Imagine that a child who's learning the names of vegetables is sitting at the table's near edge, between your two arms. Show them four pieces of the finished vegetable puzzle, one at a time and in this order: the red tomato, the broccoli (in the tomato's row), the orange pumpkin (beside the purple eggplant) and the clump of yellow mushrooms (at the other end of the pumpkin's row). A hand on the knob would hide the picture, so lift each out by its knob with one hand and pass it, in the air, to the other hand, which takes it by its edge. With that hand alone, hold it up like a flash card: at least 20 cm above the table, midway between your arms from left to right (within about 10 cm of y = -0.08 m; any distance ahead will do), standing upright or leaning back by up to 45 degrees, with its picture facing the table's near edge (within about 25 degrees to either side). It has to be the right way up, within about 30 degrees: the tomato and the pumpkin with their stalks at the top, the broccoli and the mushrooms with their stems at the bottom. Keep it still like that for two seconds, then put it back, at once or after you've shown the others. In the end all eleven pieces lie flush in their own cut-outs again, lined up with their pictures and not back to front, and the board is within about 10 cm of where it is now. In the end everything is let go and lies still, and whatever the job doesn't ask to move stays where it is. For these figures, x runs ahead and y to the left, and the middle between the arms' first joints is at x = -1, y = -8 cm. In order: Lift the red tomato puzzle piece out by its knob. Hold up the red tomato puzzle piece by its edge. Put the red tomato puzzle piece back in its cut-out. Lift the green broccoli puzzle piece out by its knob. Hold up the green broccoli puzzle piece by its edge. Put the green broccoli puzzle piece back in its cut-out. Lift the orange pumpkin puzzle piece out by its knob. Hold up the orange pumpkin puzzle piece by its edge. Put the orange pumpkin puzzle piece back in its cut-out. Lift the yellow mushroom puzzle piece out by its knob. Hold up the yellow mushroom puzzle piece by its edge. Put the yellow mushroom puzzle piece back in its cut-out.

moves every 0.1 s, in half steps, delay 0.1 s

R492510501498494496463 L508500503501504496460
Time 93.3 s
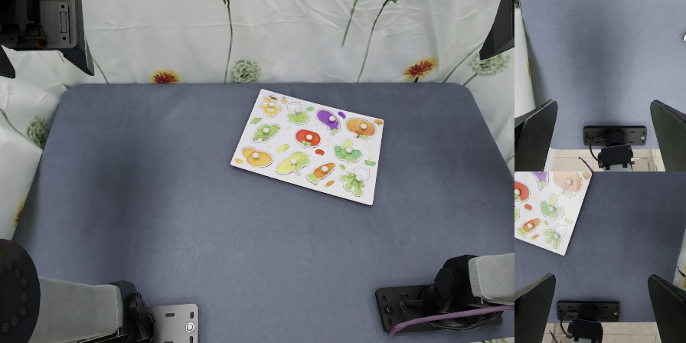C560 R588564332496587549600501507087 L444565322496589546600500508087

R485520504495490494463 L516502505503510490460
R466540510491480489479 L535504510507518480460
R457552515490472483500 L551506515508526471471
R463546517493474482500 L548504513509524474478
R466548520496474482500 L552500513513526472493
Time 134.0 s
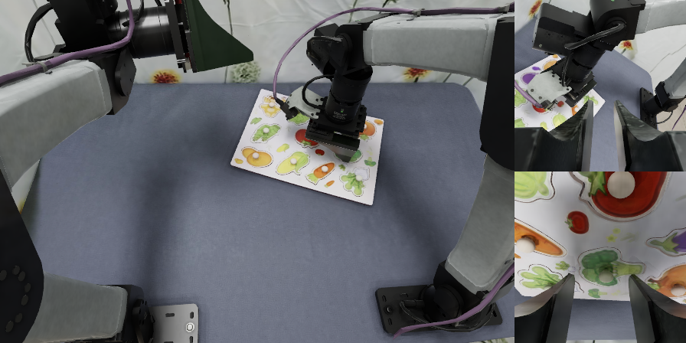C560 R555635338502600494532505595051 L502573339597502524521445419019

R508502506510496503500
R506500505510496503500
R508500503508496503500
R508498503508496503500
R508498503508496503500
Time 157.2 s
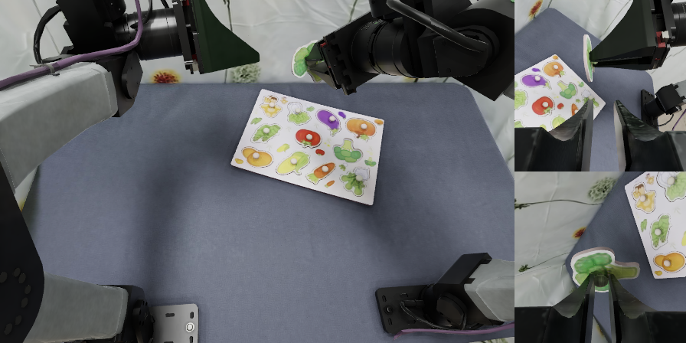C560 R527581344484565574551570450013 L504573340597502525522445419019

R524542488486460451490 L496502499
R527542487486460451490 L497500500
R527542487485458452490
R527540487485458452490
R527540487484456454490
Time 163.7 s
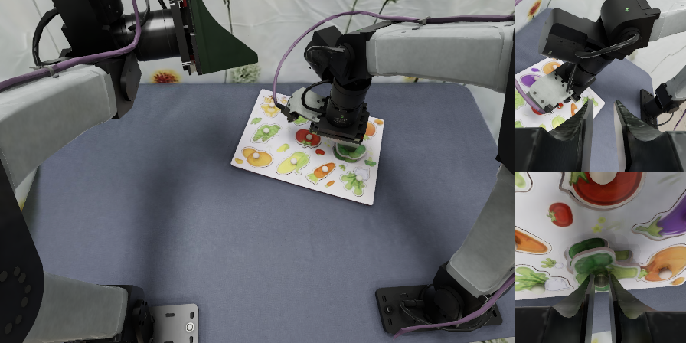C560 R557634340510599507531490595013 L503573339597501525521445419019

R496510505500500500490
R498508506
R497506508
R496502509
R496500509
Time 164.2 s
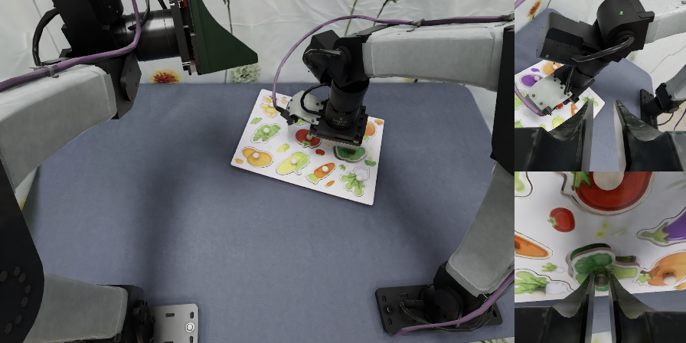C560 R558636339511599505531492595013 L503573339597501525521445419019

R496500509
R496498509
R496498509
R495498506
R496500505
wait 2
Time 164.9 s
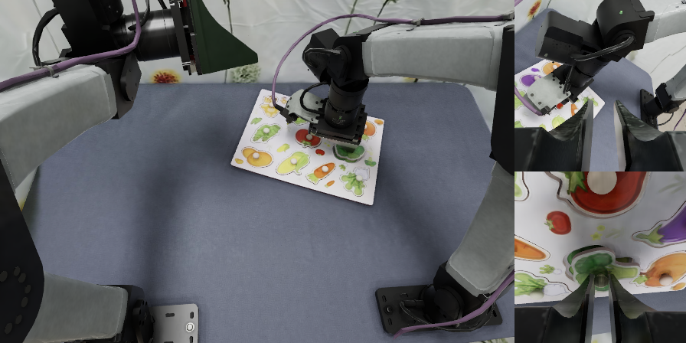C560 R557635340510599506531491595013 L503573339597501525521445419019

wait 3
R500500497
R498500496500502500490
R496500492
R493500490498502499490
R491500486
R489500485
R493500485
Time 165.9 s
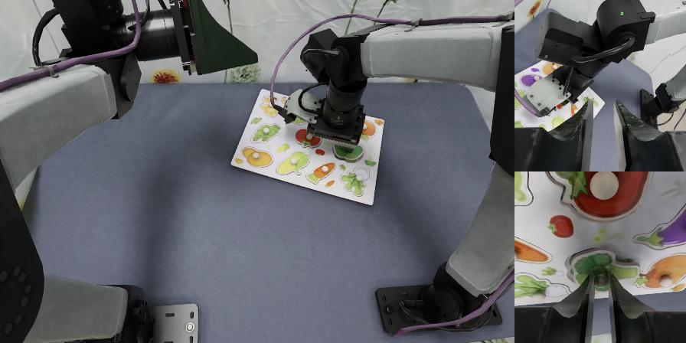C560 R556636340510599507530490595013 L503573339597501525521445419019

R498500489
R500500490
R500500490
R500500490
R500500490
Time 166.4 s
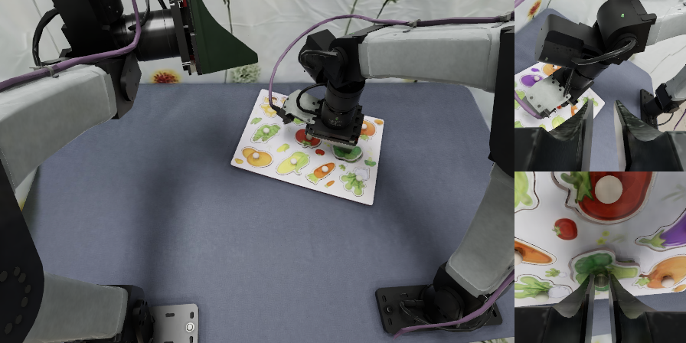C560 R555636340510599507531490595013 L503573339597501525521445419019

R501500491
R501500491
R503500492
R503500492
R503500492
R503500492
R503500492
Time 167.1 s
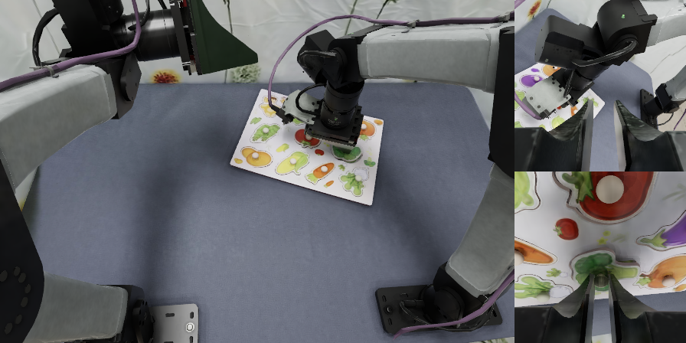C560 R555636339510599507531490594013 L503573339597501525521445419019

R505502494
R505502496
R505502496
R504500495
R505500496
R504500495
R504502495
R502500497
R502500497
hold
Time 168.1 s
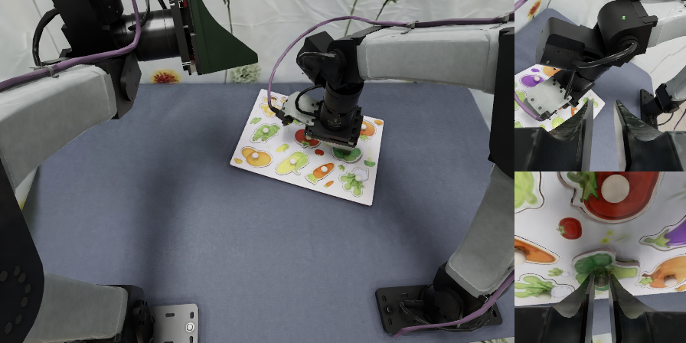C560 R555636339511599507531490595013 L503573339597501525521445419019

R504500498
R506500499497500498490
R506500499
R507500498
R504500501
R502498504
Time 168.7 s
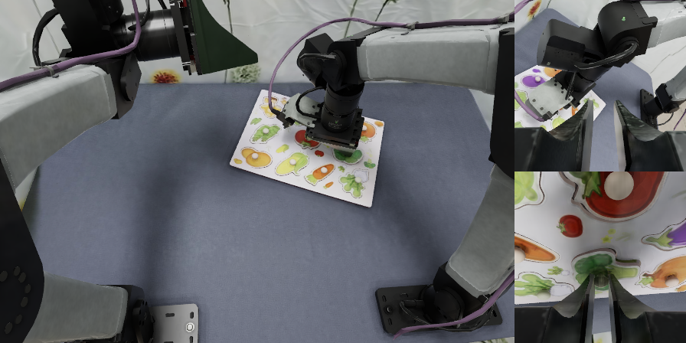C560 R556636338512599505531491595013 L503573339597501525521445419019

R501498506
R501498506
R501498506
R501498506
R501498506
R501498506
R500498507
R499498509
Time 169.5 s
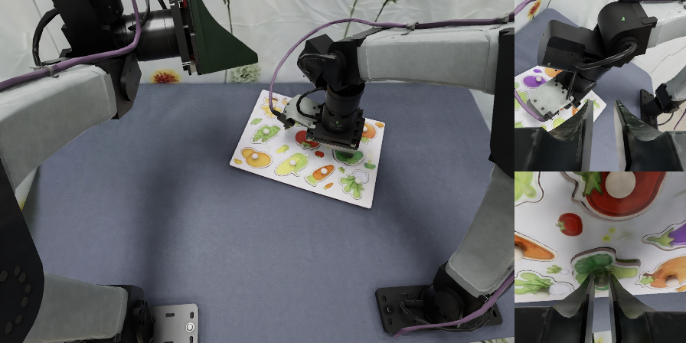C560 R556636337512599504531492595013 L503573339597501525521445419019

R497498508
R497498508
R496498509
R496500509
R497500508
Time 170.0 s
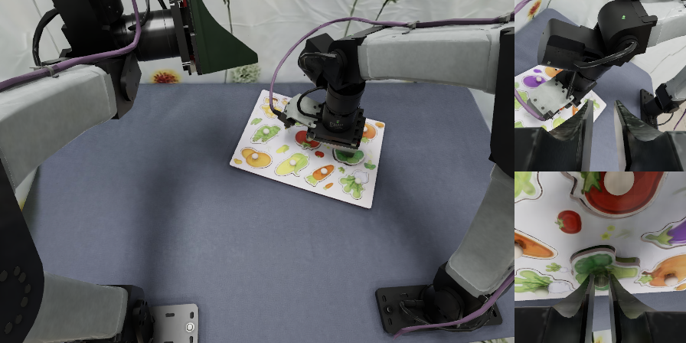C560 R556635337512599504531492595013 L503573339597501525521445419019

R499502504
R498502503
R498502503
R499496504503504502490
R499492504505506504490
R498492506505506504490
R497492510506504505490
R496496509505504504490
R494502508505504504490
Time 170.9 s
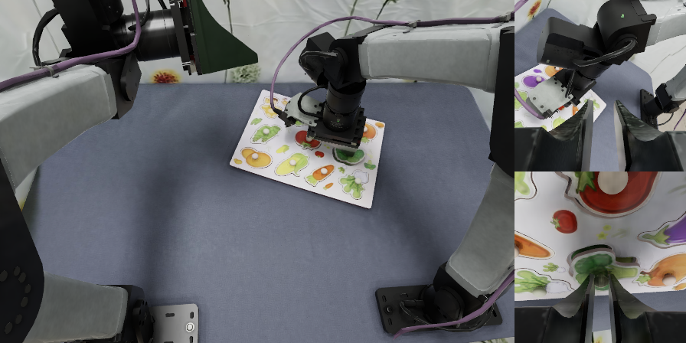C560 R557635338512599504532492595013 L503573339597501525521445419019

R494502508505504504490
R494502508505504504490
R494502508
R492502507
R492502507
R494502505
R496502502
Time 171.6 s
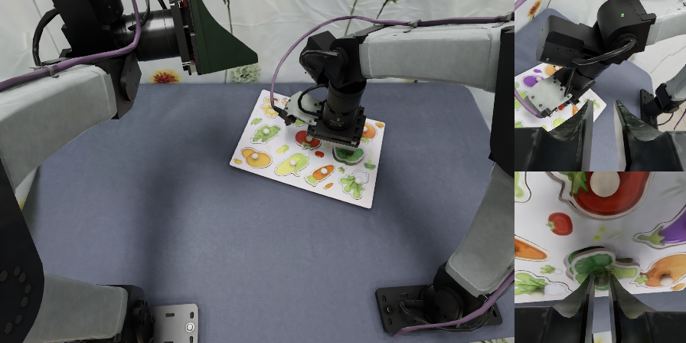C560 R556635339511599506532491594013 L503573339597501525521445419019

hold
hold
hold
hold
hold
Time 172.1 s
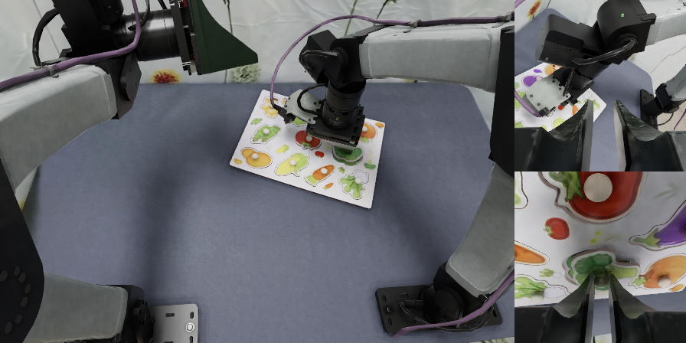C560 R556636339510599507534490594013 L503573339597501525521445419019

R502500494497498498490
R503500492
R501500488495498496490
R499500484495498496490
R496500482494498495490
R497500480494498495490
R497502480494498495490
R499500482494498495490
R500500483494498495490
R500500483494498495490
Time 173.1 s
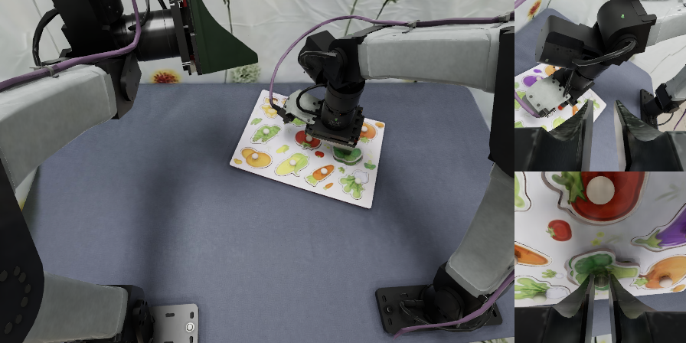C560 R555636339511599507534490593013 L503573339597501525521445419019

R500500483494498495490
R501500486494498495490
R503500490
R504500495
R502500497
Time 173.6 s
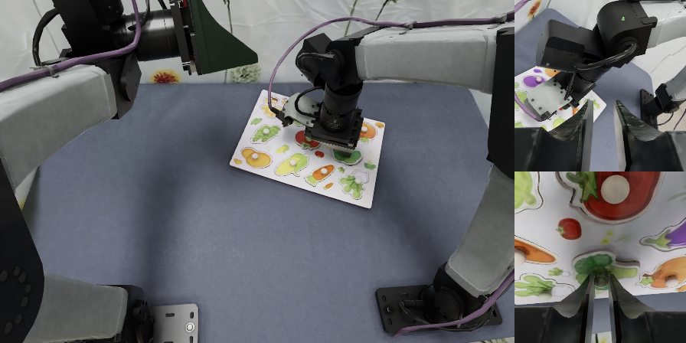C560 R555636337512599505534492594013 L503573339597501525521445419019

R502500497
hold
hold
hold
hold
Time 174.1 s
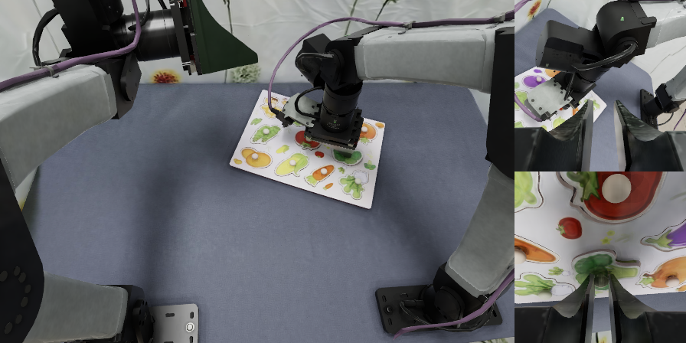C560 R555636337512599504534492594013 L503573339597501525521445419019

R501500498500500500519
R500500500500500500519
R500500500500500500516
R498500503
R497498508
R497498508
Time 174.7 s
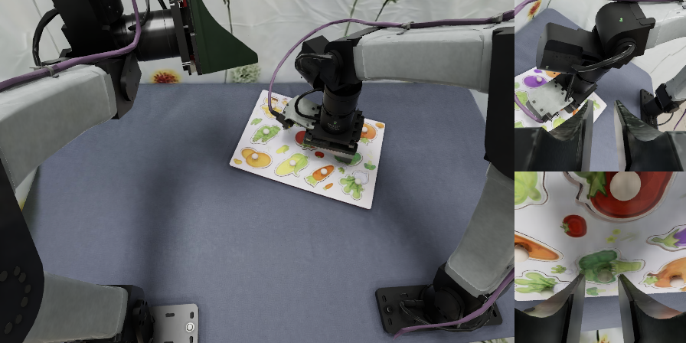C560 R556636336513599502533494594031 L503573339597501525521445419019

R497498508
R497498508
R498498506
R498498506
R498498506
R498498506
R498498506
R498498506
R498498503
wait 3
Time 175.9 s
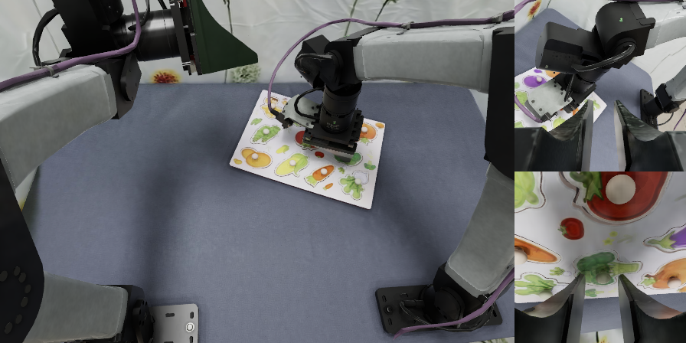C560 R555636337513599503533493594031 L503573339597501525521445419019

R498490503503500502500
R498482506506500505500
R497474508508500506500
R496464509512500507500
R497460508511498505500
R496460505509498504500
R502462507503498502520
R507462508500496503520
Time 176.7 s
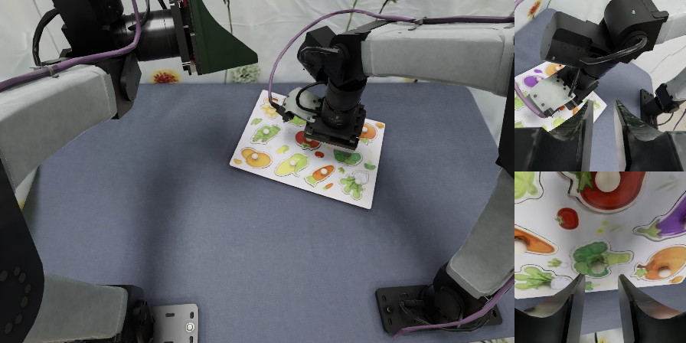C560 R555632338510599508534489594035 L503573339597501525521445419019

R524470525495484504511
R543482539489472505500
R558492550485466507500
R556504548481464506500
R544518535479462505500
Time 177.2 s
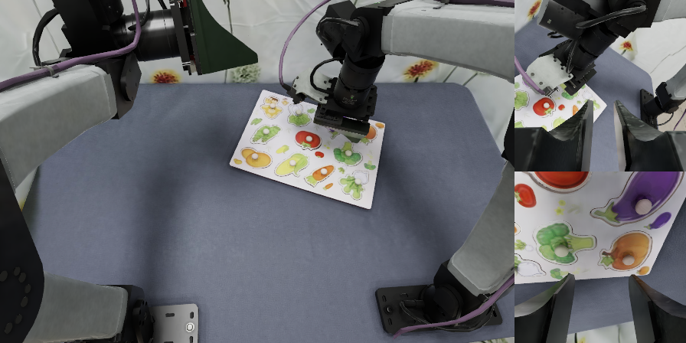C560 R560627347505599510527489596051 L503573339597501525521445419019

R526520512479468502500
R519524504480472503500
R515524503483476503500
R518528506485480504500
R517524500486484502500
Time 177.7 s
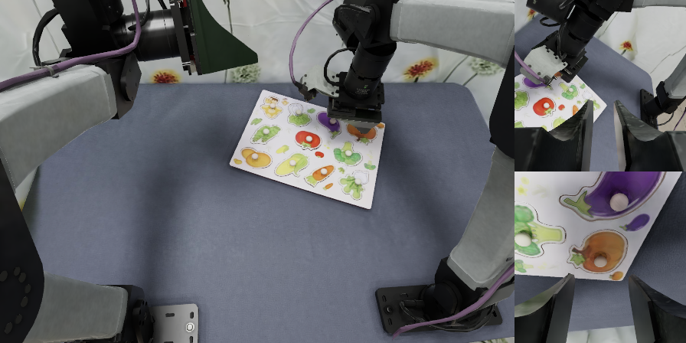C560 R565630353502600504513495599051 L503573339597501525521445419019

R512524497489488502500
R505524494490492503500
R503528492492494501500
R506534492492496501500
R506536492492496501500
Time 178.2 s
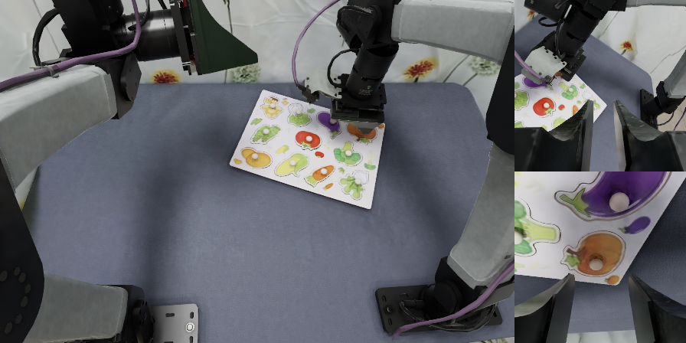C560 R566631354501600503508497600051 L503573339597501525521445419019

R507538490490496500500
R507536488490496500500
R508532486490496500500
R508528486490498500500
R508526486490498500500
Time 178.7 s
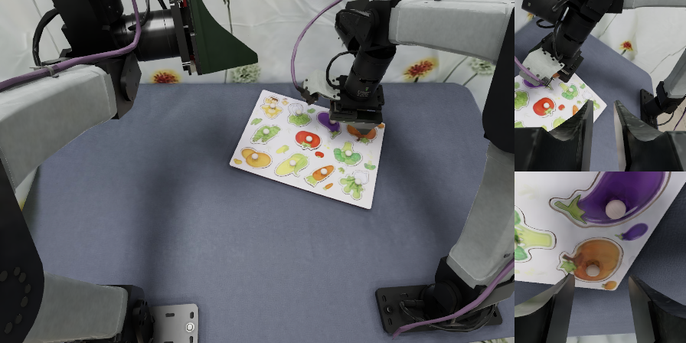C560 R566633355501600503508497600051 L503573339597501525521445419019

R508526486490498500500
R508526486490498500500
R508524486493498500500
R504514491
R501504496
